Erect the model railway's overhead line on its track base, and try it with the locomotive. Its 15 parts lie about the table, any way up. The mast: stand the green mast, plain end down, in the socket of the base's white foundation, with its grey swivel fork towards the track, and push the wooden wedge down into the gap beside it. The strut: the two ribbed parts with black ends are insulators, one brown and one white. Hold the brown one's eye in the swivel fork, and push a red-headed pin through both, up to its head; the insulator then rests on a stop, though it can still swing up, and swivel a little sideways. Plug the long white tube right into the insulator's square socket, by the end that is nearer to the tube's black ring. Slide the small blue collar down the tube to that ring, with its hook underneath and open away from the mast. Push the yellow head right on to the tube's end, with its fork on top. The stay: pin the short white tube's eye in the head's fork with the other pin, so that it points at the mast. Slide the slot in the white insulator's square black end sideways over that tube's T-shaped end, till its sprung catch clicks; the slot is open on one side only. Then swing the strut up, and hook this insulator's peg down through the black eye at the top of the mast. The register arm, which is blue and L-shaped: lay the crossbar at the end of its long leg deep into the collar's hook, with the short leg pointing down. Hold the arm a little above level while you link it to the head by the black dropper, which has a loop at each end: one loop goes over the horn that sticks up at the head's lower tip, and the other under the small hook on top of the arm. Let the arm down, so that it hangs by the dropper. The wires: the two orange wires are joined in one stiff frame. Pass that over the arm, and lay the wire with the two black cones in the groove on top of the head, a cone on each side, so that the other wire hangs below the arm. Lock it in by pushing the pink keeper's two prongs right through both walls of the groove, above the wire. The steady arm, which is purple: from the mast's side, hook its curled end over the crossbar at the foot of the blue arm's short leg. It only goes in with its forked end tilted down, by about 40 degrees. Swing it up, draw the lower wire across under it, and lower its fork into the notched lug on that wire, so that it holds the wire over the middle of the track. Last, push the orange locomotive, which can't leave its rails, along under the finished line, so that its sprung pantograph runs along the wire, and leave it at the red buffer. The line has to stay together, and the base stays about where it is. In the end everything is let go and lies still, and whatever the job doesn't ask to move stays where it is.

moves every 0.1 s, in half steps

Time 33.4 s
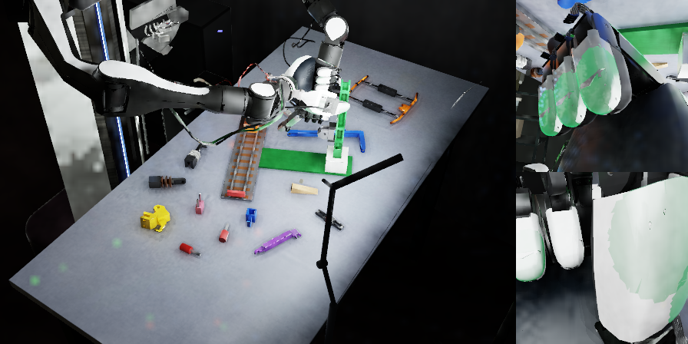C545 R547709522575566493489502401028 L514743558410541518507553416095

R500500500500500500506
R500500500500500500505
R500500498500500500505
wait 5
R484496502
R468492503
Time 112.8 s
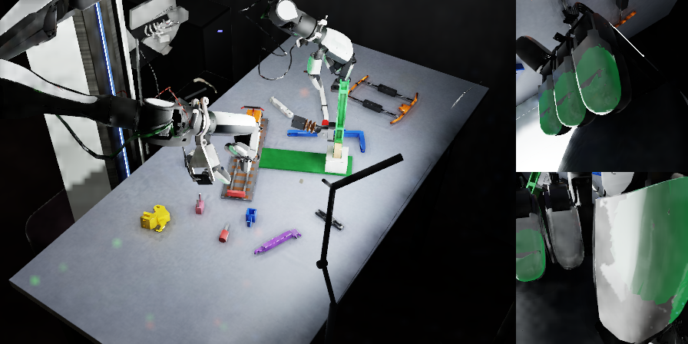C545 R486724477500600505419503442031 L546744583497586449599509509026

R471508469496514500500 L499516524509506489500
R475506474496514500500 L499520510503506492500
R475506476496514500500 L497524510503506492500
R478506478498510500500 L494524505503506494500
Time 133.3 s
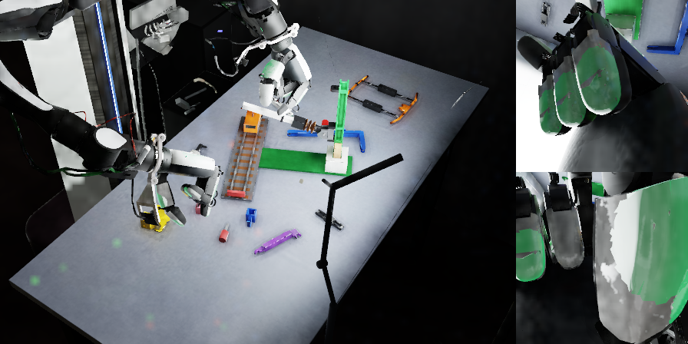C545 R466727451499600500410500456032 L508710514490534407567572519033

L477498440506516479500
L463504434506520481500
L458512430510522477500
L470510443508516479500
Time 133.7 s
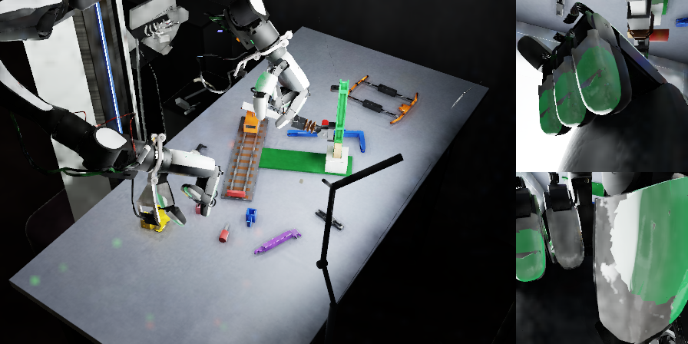C545 R466727451499600500410500456032 L505710503486540409578560515033

L459518438508520479500
L461526434511522473500
L473520451508516479500
L466528449508518479500
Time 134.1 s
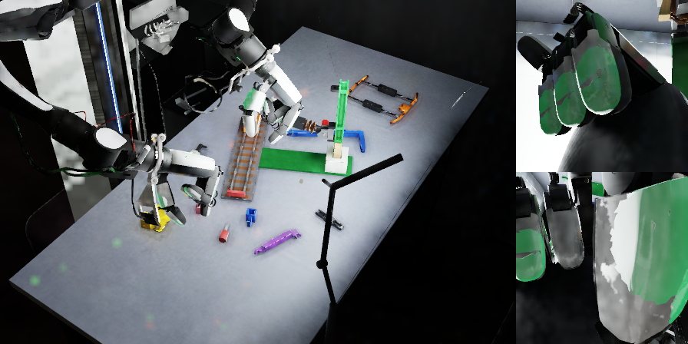C545 R466727451499600500410500456032 L501713493483547413588547509033

L468540447509520473500
L478558448511522467500
L468568449511526469500
L471576459513524470500
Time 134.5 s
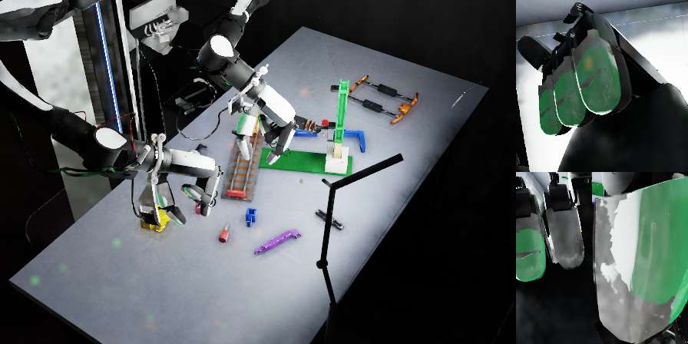C545 R466727451499600500410500456032 L499723486484557419596527499033

L476580466513524470500
L479556476508516481500
L480558484508516483500
L487564487508518479500
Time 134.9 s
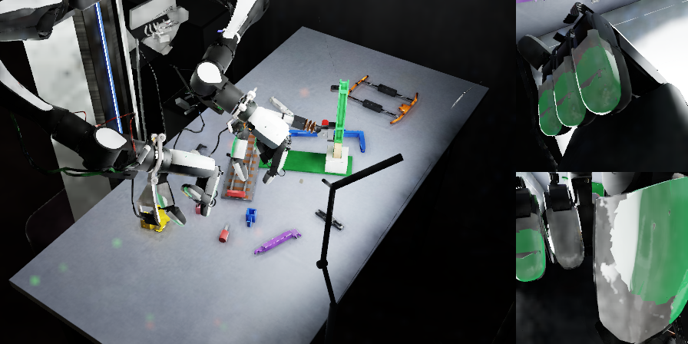C545 R466727451499600500410500456032 L498734482484564425599512489033

L491562489508516481500
L485560494509512489500
L485546490505508491500
L487538489503506494500
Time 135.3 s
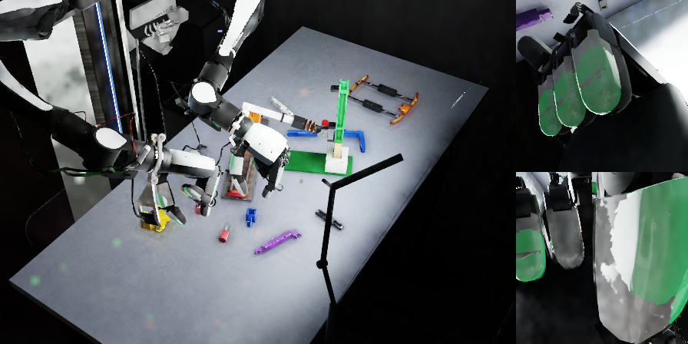C545 R466727451499600500410500456032 L497744481485569429598504483033

L487532491502506496500
L489528493502506498500
L493522495
L495520494502502498500
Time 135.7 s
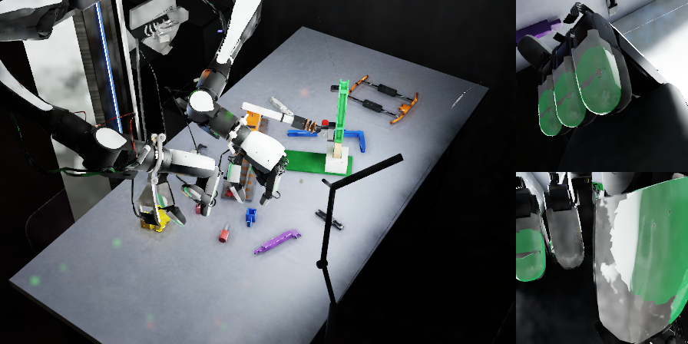C545 R466727451499600500410500456032 L496749480484570430598502481033

L495518494502502496500
L493518495
L491518495502504498500
L494514497
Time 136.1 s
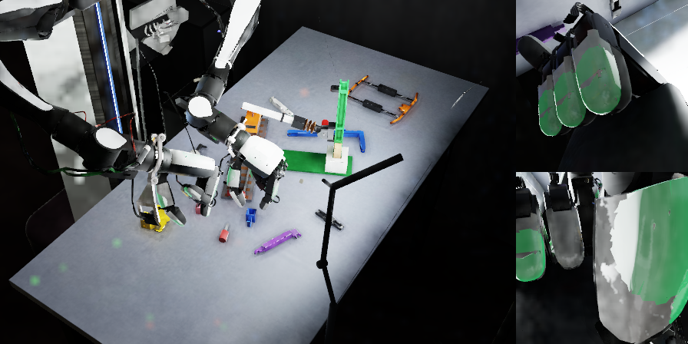C545 R466727451499600500410500456032 L496751479485570431598500479033

L496508498
L496504500
hold
hold
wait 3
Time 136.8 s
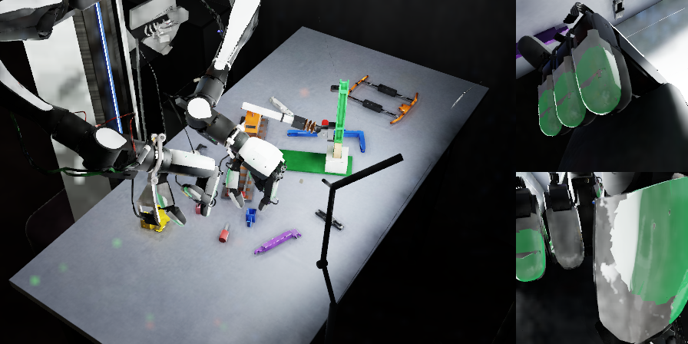C545 R466727451499600500410500456032 L495752479485571431598500479033

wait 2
L502510496
L501520494
L499522492
L497520492
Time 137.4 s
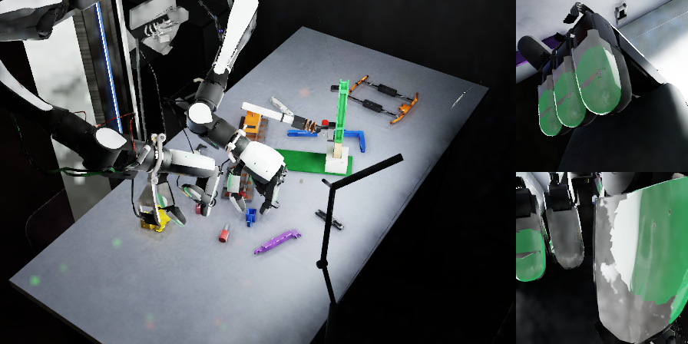C545 R466727451499600500410500456032 L496755479485571431598500479033

L495516492
L497512494
L497512494
L497514492
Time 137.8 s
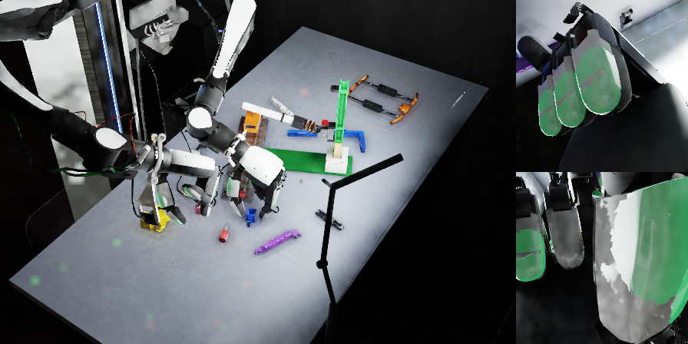C545 R466727451499600500410500456032 L496758478485571431598500479033

L497512494
L496506496
L496504498
L498504500
L496504500
L496504500
L498504500
L498504500
L498504500
L498504500
L498504500
L498504502
L498504502
L498504502
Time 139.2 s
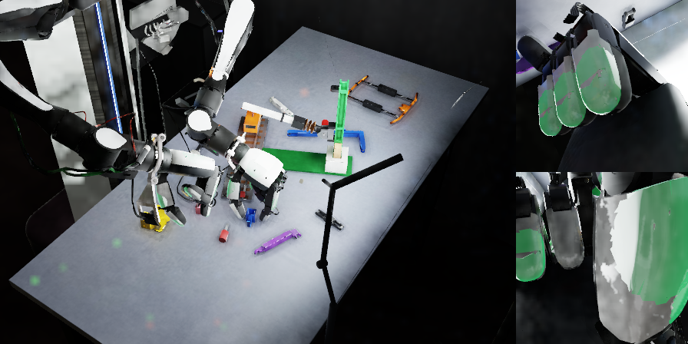C545 R466727451499600500410500456032 L496758477486571431598499479033

L498506502502500502474
L498506502502498502474
L498508502502498500482
L506508503502498498494
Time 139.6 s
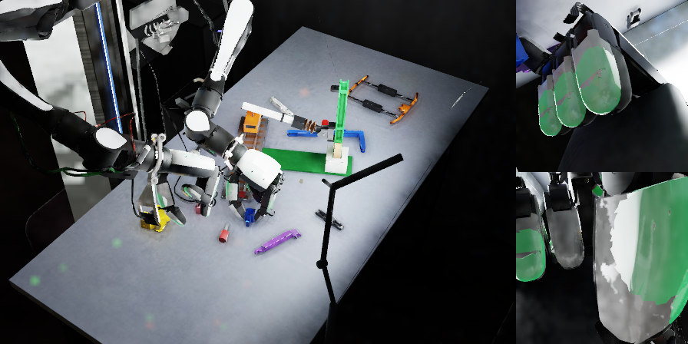C545 R466727451499600500410500456032 L494758476485571431598500478019

L509506505502498500494
L509506505500498500494
L511506507
L509506507
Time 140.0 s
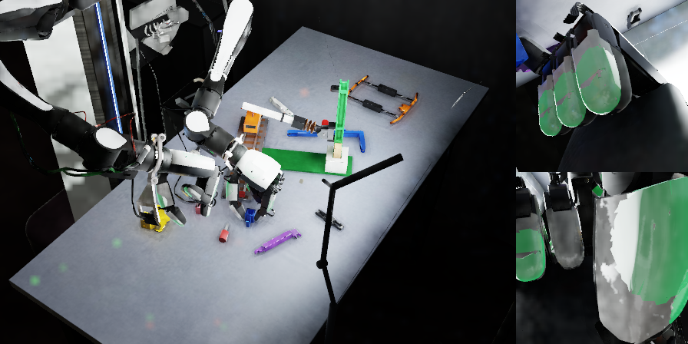C545 R466727451499600500410500456032 L494758476485570431598500479019

L507506505
L505506506
L505506506
L505506506
L505506506
L505506506
L505506506
L505506506
L505506506
L505506506
L505506506
L507482507
L507458507
L499418512504508498490
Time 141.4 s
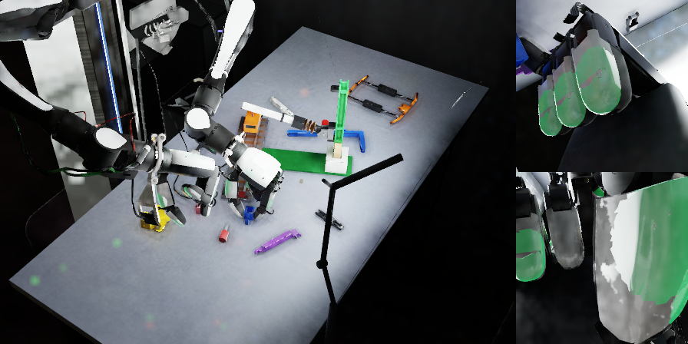C545 R466727451499600500410500456032 L493757478482572433597503477019

L491384507503516494490
L482378502501526490490
L479396506503532488490
L477418514504534485490
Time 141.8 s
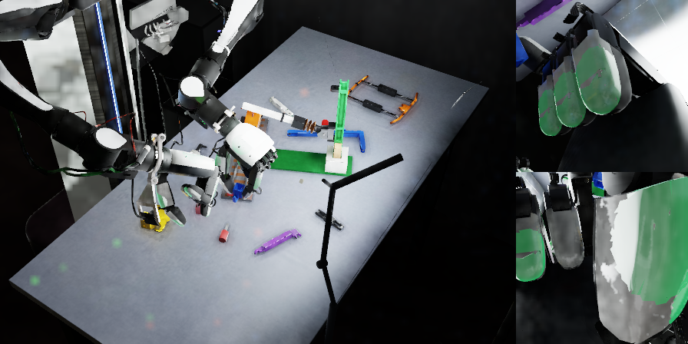C545 R466727451499600500410500456032 L487740480474577442591499458019

L478430518504536485490
L484436518500536484490
L490438517498536484490
L496446521498534482490
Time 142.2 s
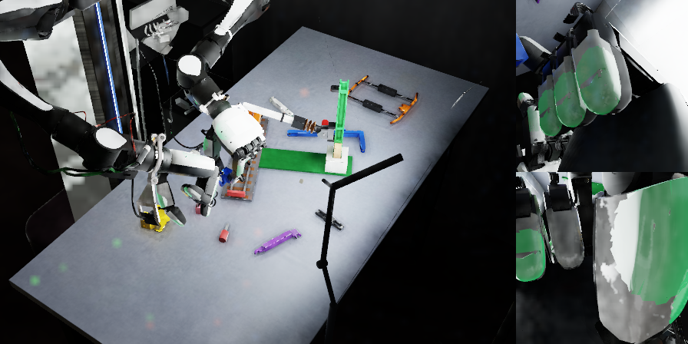C545 R466727451499600500410500456032 L481732483467582453576494435019

L500450520496534482490
L503458524496534482490
L503464530498534480490
L506470534500534478490
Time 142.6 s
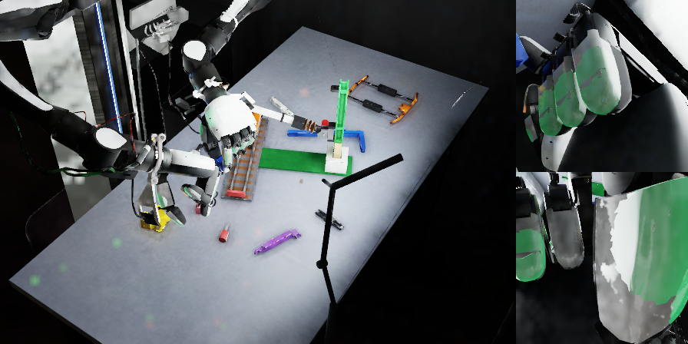C545 R466727451499600500410500456032 L478727488465586462556487418019

L506474536500532478490
L508478539499530476490
L509484545501530474490
L507488550503528472490
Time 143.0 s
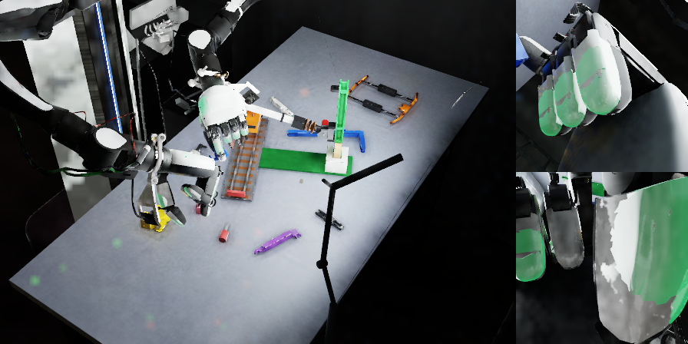C545 R466727451499600500410500456032 L477725495472592472533482407019

L510490551503526470490
L510492553505522467490
L512494555504520465490
L512492555504516465490
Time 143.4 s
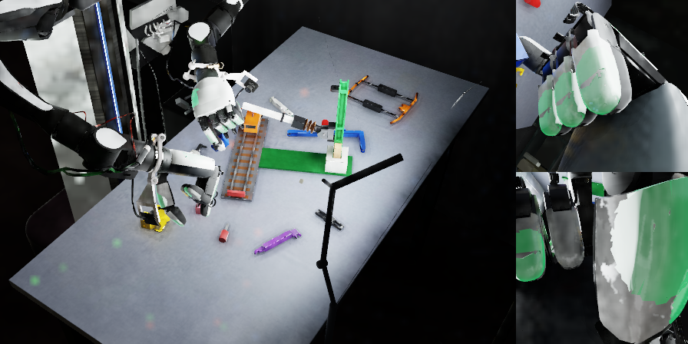C545 R466727451499600500410500456032 L478726505488597480512482402019

L512490555506516463490
L512488555506514463490
L512484555504512461490
L514480555504508461490
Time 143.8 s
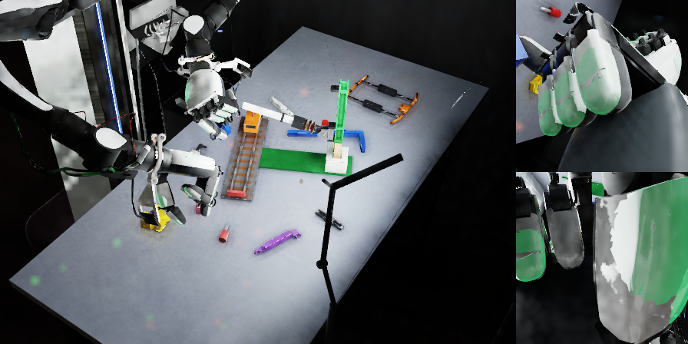C545 R466727451499600500410500456032 L479726515512598486497487401019

L514478555504508461490
L513474549504506463490
L513472543503504468490
L510472533501502474490
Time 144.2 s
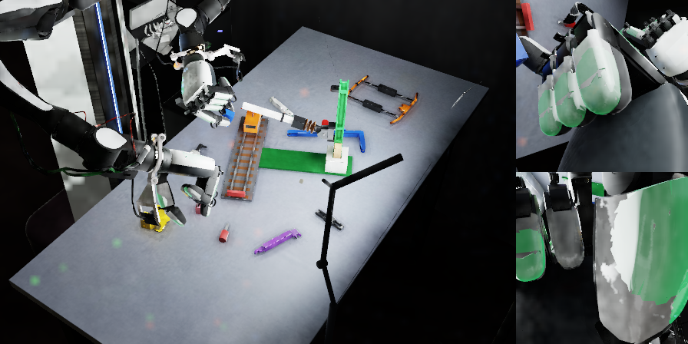C545 R466727451499600500410500456032 L481724524533594490489493401019

L506478519499500486490
L509480513499500488490
L513480513499500486490
L513480513499500486490
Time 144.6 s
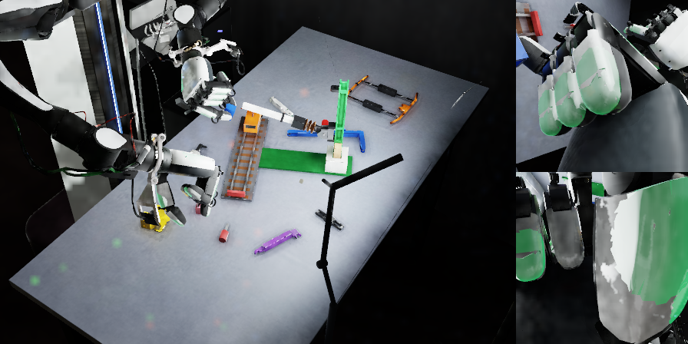C545 R466727451499600500410500456032 L482723527540591491487496401019

L511480513499500486490
L511478511499500486490
L511480511499500488490
L511480511497500490490
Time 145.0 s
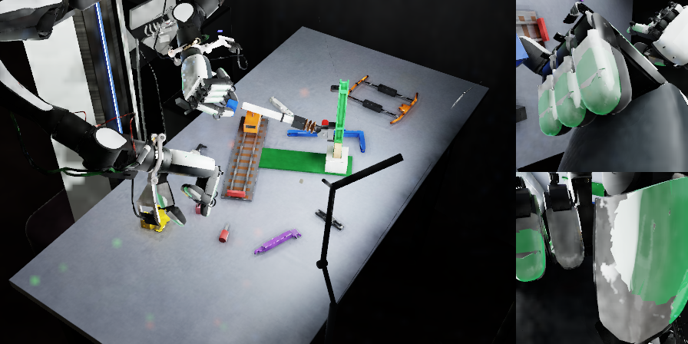C545 R466727451499600500410500456032 L483721530546588492485499401019

L509482507497500492490
L508484501497500494490
L506486497
L504486498
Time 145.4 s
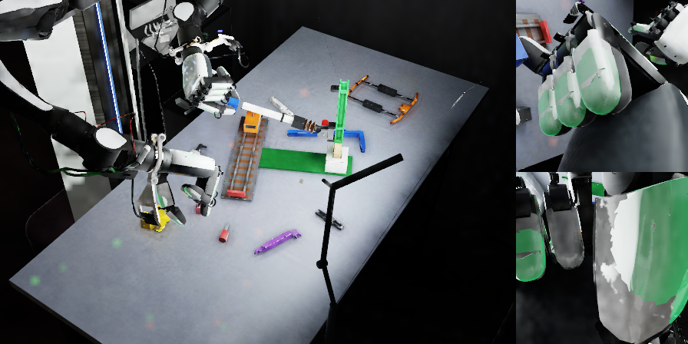C545 R466727451499600500410500456032 L484721531548588492484499401019

L504486498
L504486498
L504488498
L502492498
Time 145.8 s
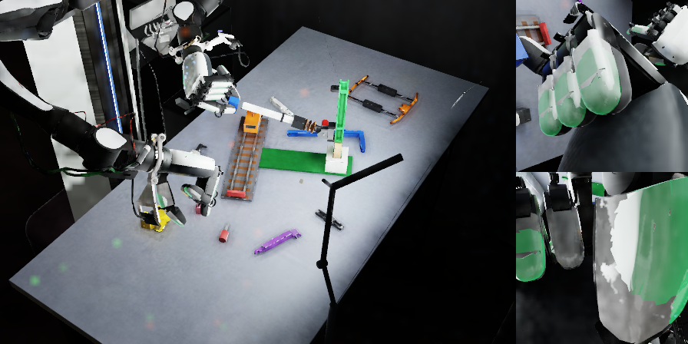C545 R466727451499600500410500456032 L484720531548587491485499401019

L500496500
L500498500
hold
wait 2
L508502497498500502490
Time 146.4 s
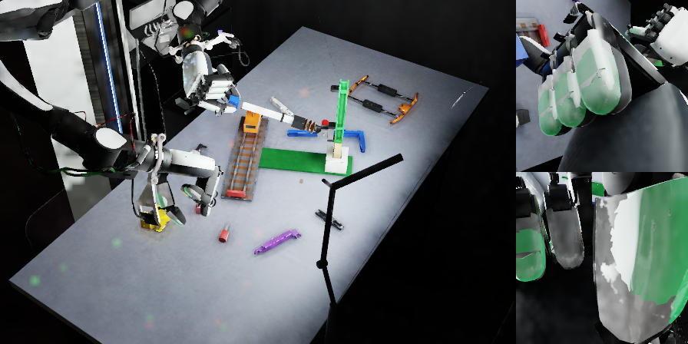C545 R466727451499600500410500456032 L484720530548587491485498401019

L514502497496500504490
L518500496
L522502500
L520504498
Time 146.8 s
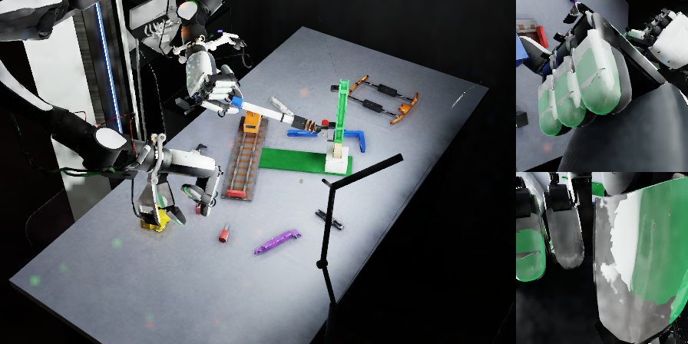C545 R466727451499600500410500456032 L486720530547588489484496401019

L520502498
L520502498
L516500498
L510498499
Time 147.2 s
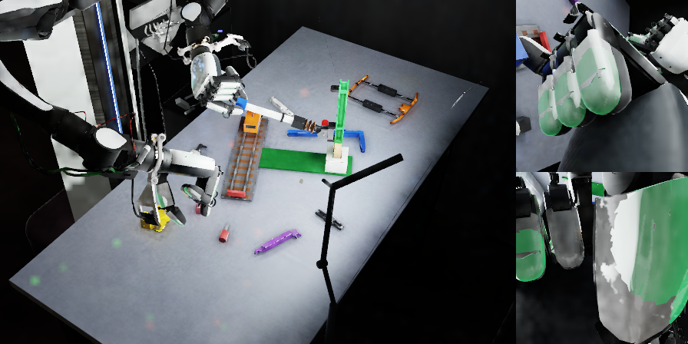C545 R466727451499600500410500456032 L489720530547588490484497401019

L504498500
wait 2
L516502498502500502490
L530504495502500504490
L544506495
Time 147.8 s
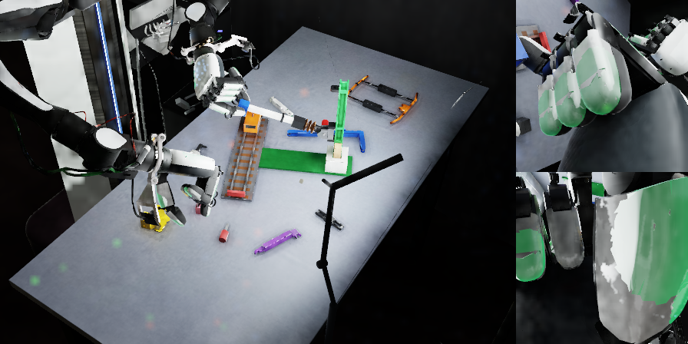C545 R466727451499600500410500456032 L491721529545589490483497401019

L550508499
L548510499
L556512498502496496490
L568512501503492494490
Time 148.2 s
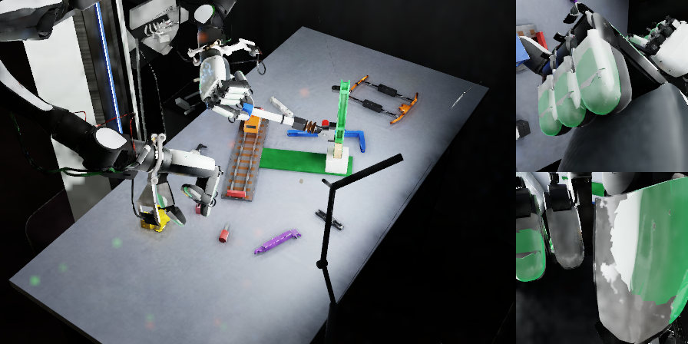C545 R466727451499600500410500456032 L493722526541590487479496402019

L581512503503490492490
L573508508501488492490
L570510511503488492490
L562512512504488496490
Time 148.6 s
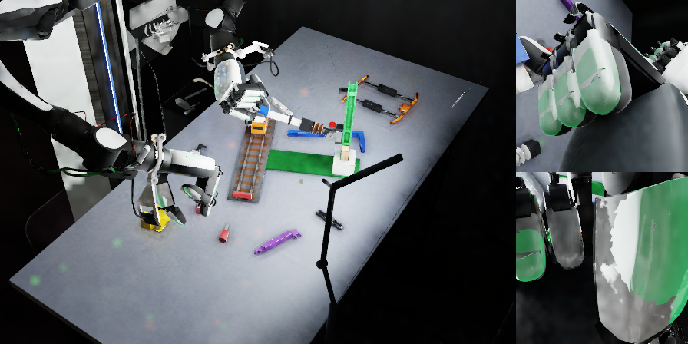C545 R466727451499600500410500456032 L502723526544589489482497402019

L539512506
L533508507
L531508507
L529508507
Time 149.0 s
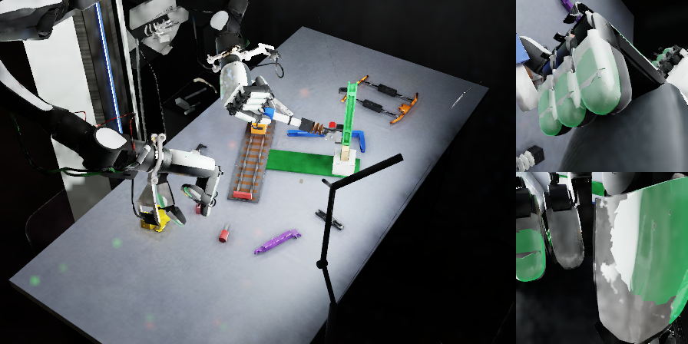C545 R466727451499600500410500456033 L505724525545589489482497402019

L531508507
L531508507
L533508507
L527508507
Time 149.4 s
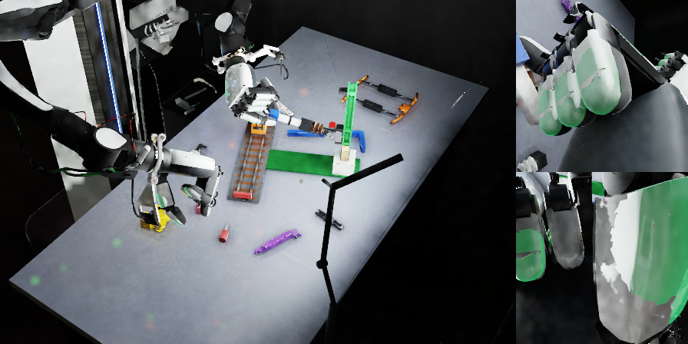C545 R466727451499600500410500456033 L508725525544589489483497402019

L519506508
L515504508
L515504508
L513504509
L513504509
L513504509
L513504507
L511504507
L511502507
L509502505
L509502505
L508502503
L506502503
L506502503
L506502503
L506500503
L506500503
L506500503
L506500503
L506500503
L506500501
L506502501
L502496500500500502490
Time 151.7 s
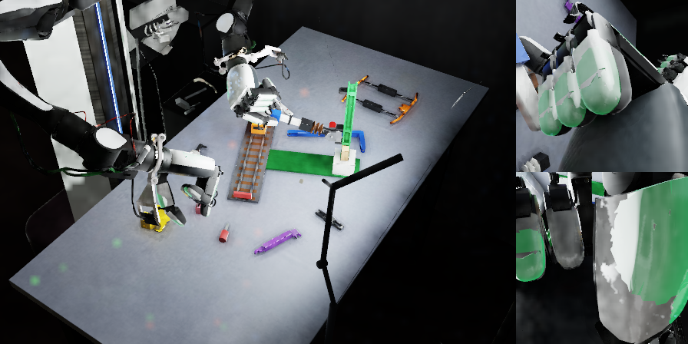C545 R466727451499600500410500456033 L509725525545589490483497402019

L498490496502502504490
L495486494503504508490
L491484491501504508490
L493486491
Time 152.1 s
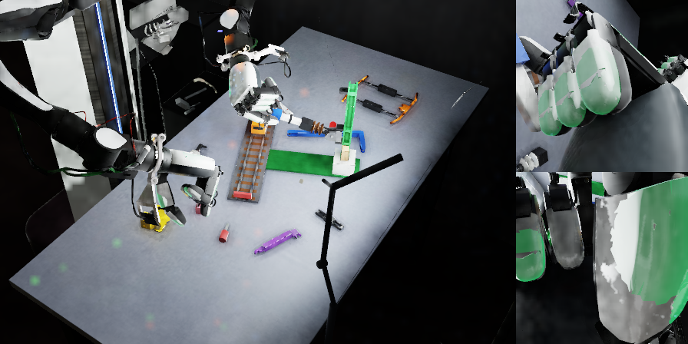C545 R466727451499600500410500456033 L509725526541591493483500401019

L491488491
L491490491
L491490491
L491490491
